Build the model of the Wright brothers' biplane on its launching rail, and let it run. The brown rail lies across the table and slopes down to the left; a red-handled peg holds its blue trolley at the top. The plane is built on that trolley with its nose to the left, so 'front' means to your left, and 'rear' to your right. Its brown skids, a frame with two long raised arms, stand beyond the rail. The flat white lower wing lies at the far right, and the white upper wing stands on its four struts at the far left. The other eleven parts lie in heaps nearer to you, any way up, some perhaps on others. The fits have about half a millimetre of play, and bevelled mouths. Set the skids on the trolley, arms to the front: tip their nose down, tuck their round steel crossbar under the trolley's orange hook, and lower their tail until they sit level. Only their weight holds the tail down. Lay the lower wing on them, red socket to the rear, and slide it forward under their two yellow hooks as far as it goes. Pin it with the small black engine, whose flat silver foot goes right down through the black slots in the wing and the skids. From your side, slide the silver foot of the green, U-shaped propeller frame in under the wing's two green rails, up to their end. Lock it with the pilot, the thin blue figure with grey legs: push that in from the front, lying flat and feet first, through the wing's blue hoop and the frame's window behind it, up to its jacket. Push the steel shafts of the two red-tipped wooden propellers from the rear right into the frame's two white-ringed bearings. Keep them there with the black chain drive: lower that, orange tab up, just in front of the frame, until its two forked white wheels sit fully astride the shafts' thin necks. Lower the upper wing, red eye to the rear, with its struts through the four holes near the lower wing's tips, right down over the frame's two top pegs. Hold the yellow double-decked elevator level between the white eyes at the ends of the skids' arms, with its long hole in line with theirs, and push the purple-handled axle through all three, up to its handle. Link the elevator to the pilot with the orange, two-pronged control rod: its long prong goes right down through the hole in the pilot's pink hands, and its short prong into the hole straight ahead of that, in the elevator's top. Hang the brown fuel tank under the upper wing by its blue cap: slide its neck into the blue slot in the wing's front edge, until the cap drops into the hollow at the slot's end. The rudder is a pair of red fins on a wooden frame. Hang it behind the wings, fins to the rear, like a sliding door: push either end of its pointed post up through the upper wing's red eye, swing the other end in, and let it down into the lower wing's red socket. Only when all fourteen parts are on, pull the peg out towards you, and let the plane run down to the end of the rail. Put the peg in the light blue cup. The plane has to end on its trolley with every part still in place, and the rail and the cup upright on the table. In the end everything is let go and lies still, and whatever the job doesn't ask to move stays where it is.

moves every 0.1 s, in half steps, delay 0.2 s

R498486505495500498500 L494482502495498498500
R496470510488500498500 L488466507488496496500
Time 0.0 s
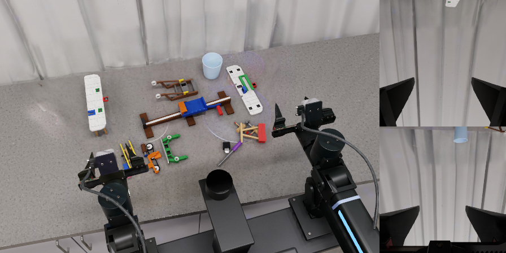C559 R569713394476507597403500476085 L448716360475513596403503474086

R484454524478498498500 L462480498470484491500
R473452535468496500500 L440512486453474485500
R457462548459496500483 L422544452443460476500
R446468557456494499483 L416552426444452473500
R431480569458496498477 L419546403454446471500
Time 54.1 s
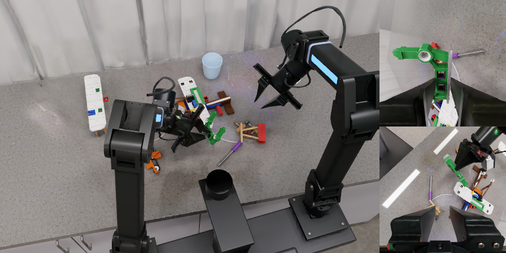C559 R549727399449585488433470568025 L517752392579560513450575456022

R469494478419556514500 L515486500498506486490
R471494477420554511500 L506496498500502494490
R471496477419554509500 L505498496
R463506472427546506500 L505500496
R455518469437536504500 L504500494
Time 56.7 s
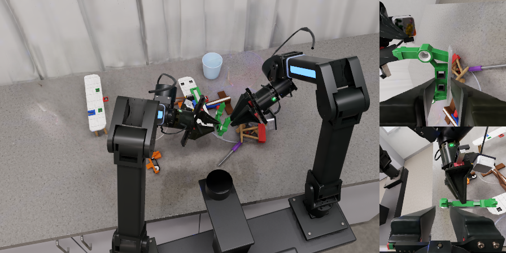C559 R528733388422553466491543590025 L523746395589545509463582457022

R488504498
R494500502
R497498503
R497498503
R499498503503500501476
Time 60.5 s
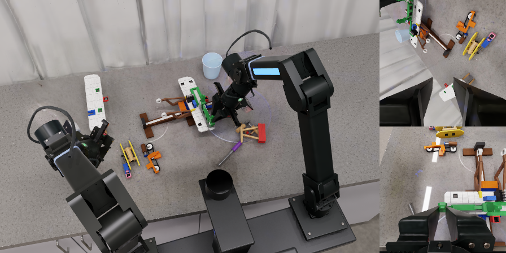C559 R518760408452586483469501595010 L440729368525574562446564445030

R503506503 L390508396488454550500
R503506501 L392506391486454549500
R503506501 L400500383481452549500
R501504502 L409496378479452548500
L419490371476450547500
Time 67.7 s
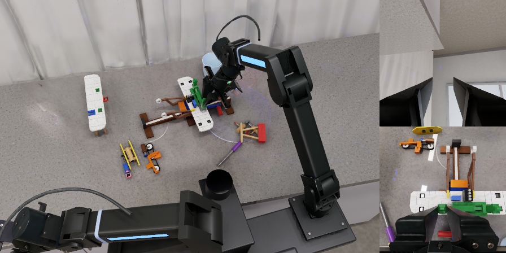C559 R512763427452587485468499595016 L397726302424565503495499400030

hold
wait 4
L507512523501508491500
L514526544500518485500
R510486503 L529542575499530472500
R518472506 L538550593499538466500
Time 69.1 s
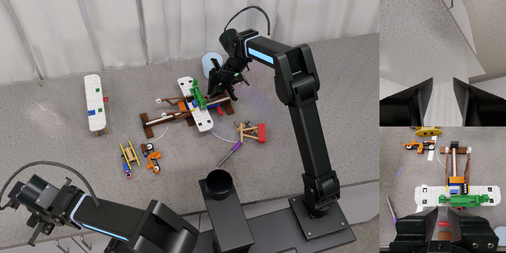C559 R518753428453587486467497594016 L408738328453585524456501410030

R594422470555442486500 L580550599476546469500
R596438461556436479500 L583554591474544474500
R597446456557436476500 L585558586473542476500
R594458450555434471500 L588566578473540481500
R592466451554434469500 L588572572474538485500
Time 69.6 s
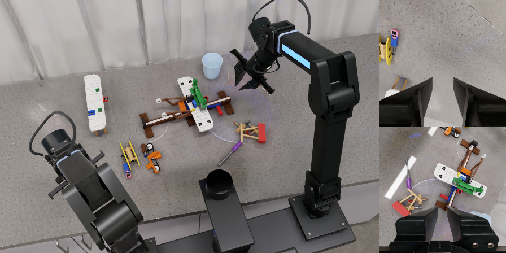C559 R542732418465594506429469563016 L428751356488598518421502438030

R590478446552434464500 L583580561476534488500
R589486444549434461500 L578584554477530492500
R580494448543440458500 L563582537482522494500
R573500453537444459500 L550580523486516497500
R559504465530454464500 L526568506491506499500
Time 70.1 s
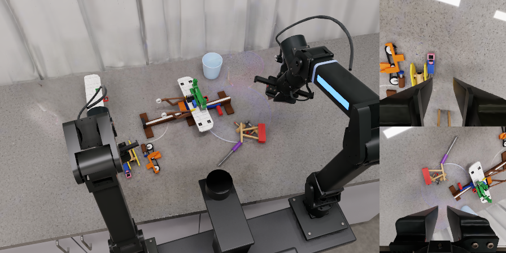C559 R564728402483594528403480509016 L447770372500600502407501463030

R547506472524462469500 L512558497
R524502490517476482500 L501534493
R507496506510490492500 L502518488
R496492512506496500500 L501508487
R496494510 L502508484
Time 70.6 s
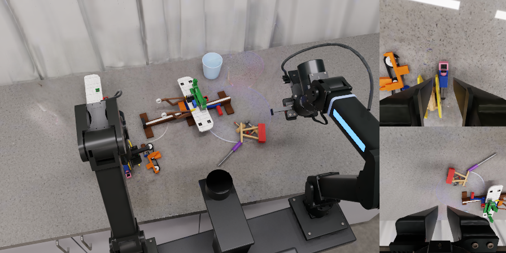C559 R574730394494592539401500484016 L450780375500600500406500466030

R496492510505498502500 L503506486
R496492510505500502500 L501504491
R497492508 L500502496
R498494505
R497498503
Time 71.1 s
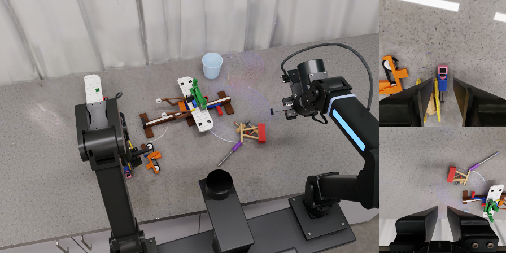C559 R574729395494591540401501483016 L450781373500600498406500465030

hold
hold
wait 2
L502510499496502500500
L501522497489504500500
L500528500494504500500
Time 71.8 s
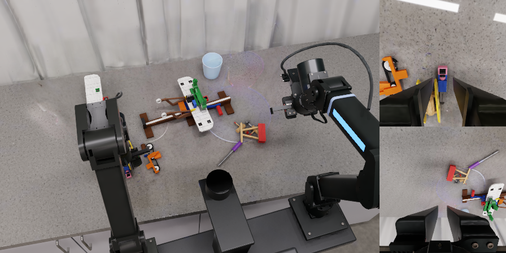C559 R574729396494591541401501483016 L450781373500600498406499465030

L501528502
L500524504
L501522502
L501514502
L499506503
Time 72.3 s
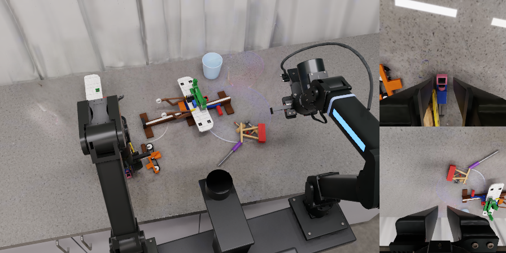C559 R574729396494591541401501483016 L450787372500600494406498466030

hold
hold
L501500502500500500471
L501500502500500500471
L499500503500500500485
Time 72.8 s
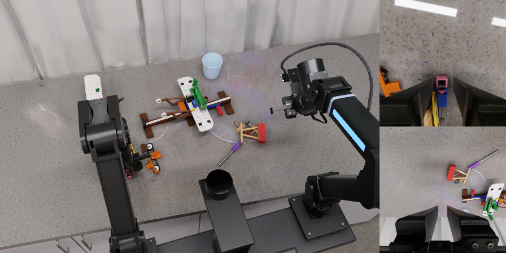C559 R574729396494591541401501483016 L450788372500600494406498466023

L501500502500500500485
L501500502500500500485
L500486500
L500472500
L501454502
L499444503
L501462502
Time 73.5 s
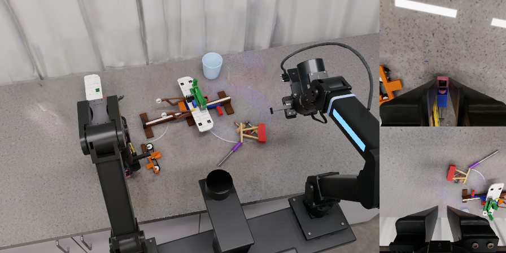C559 R574729396494591541401501483016 L450786372500600493406498466016

L500484500
L500496500
L501496502
L501496502
L501496502
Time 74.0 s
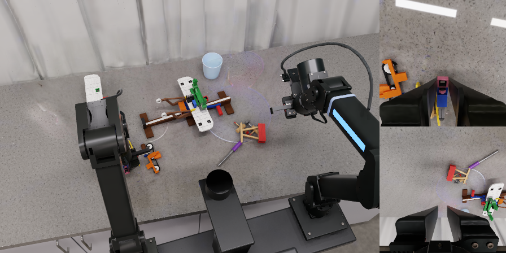C559 R574729396494591541401501483016 L450780372500600493406498466016

L499496503
L499496503
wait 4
L507494506500516500490
L515488511502532499490
L530482520502556499490
L538480523502570499490
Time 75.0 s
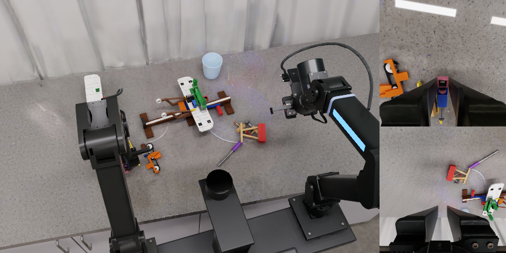C559 R574729396494591541401501483016 L450779373500600494404498471016

L543480526501582497490
L545480525501586497490
L548482523502588499490
L551484520502590499490
L553486519502590499490
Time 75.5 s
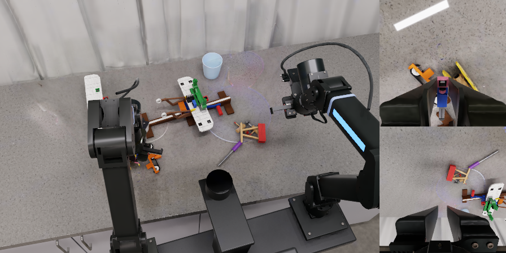C559 R574729396494591541401501483016 L460774379499600497404500528016

L553488519502590499490
L556492520502590499490
L557496518500590500490
L559504512498590501490
L560510510498590501490
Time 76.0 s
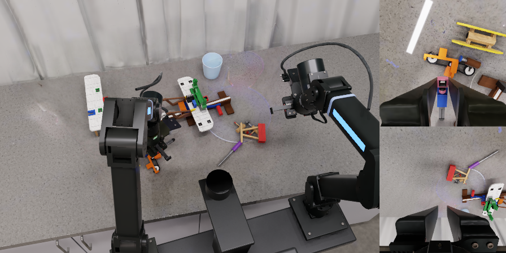C559 R574729396494591541401501483016 L472771385498600501445498584016

L562516509498590501490
L562522509498590501490
L561538507498584501490
L557550507498578501490
L538564502497552499490
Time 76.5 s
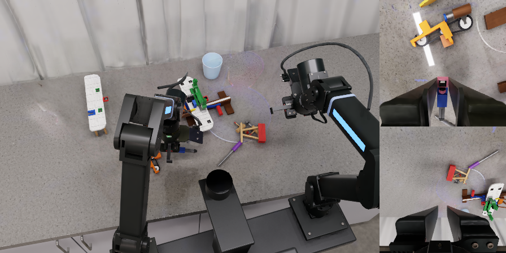C559 R574729396494591541401501483016 L486773389498600502512498599016

L520572501497528499490
L508560499499510498490
L506544498
L503524497
L501516491
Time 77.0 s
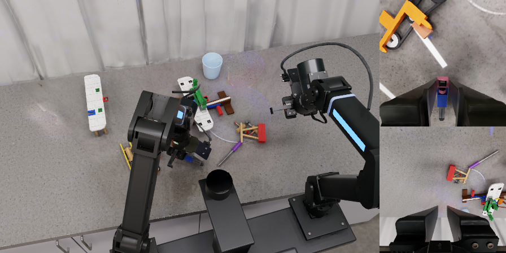C559 R574729396494591541401501483016 L492786390499600503541498591016

L500510489
L502510488495502498490
L502510488495502498490
L503508490
L502504495
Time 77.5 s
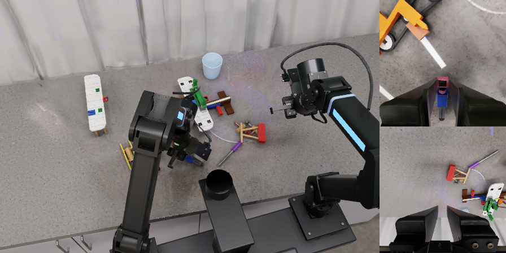C559 R574729396494591541401501483016 L492788390499600504541497591016

L501502497
hold
hold
hold
L500500500500500500514
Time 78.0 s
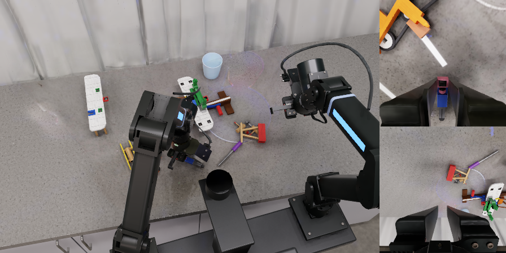C559 R574729396494591541401501483016 L493788390500600502542498591016

L500500500500500500508
L500500500500500500505
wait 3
L500482500
L502466499
L503448497496500495500
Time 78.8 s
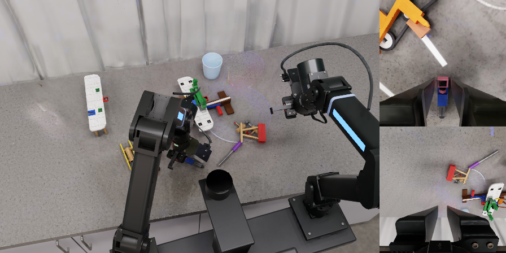C559 R574729396494591541401501483016 L493788389500600502542498591024

L502440495491502489500
L509456490479504465505
L514474486468504444505
L518486486468502438500
L523490486474502442500
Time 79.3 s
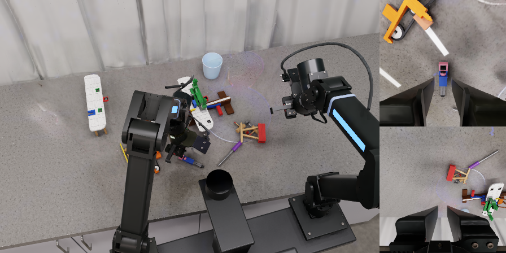C559 R574729396494591541401501483016 L494778389520598491542500591028

L530508488487502462500
L531526487495502483500
L522522491
L511510495
hold
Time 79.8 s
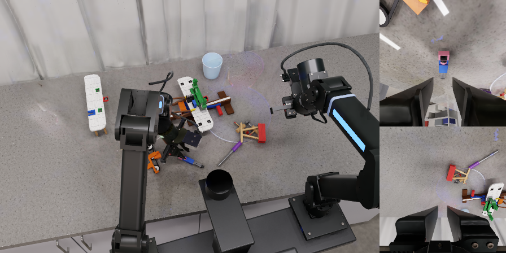C559 R574729396494591541401501483016 L498780387544588481542499591028

hold
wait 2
L505510496497504499500
L510520494500510500500
L514526492500508500500
L517526495
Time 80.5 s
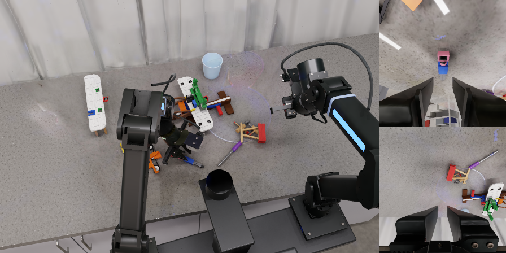C559 R574729396494591541401501483016 L499782386545587479543499590028

L514524497
L511522495
L507512497
L504504498
hold
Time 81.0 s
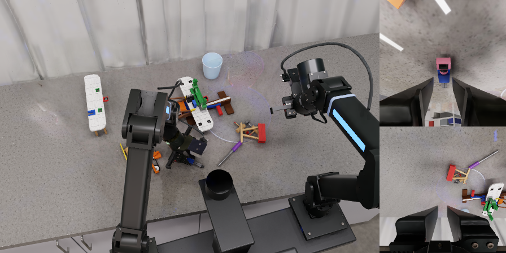C559 R574729396494591541401501483016 L502788384544587478546499589028

hold
L500500500500500500472
L500500500500500500472
L500500500500500500485
L500500500500500500485
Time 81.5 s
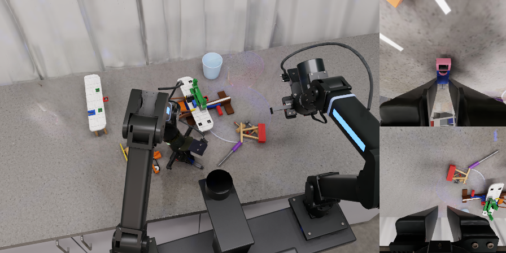C559 R574729396494591541401501483016 L502788384544587479546499589017

L500500500500500500485
L500486500
L500472500
L500454500
L501444502
L500462500
L501484497
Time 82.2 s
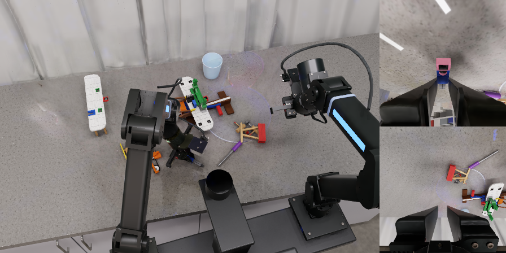C559 R574729396494591541401501483016 L502782385544587479546498589016

L502494499
L500496500
L500496500
L501496502
L501496502
L501496502
L501496502
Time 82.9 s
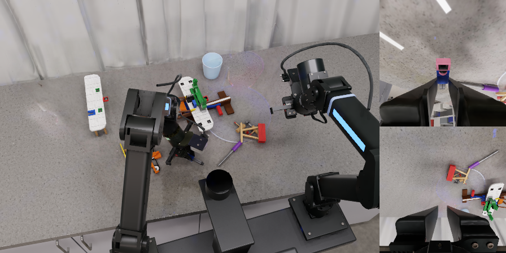C559 R574729396494591541401501483016 L502780384544587478546499589016

hold
hold
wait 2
L498484522501490502490
L496470543501480502490
L487450574503462501490
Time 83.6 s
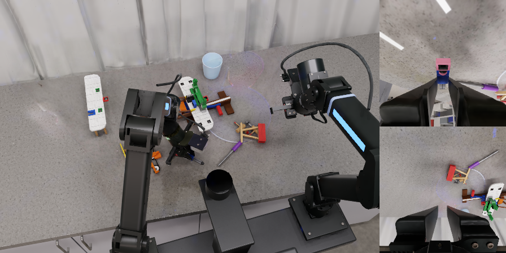C559 R574729396494591541401501483016 L503779385544587479545499589016

L481438590501450502490
L474430606500438500490
L472430611498432496490
L467444615497428493490
L462458617496426491490
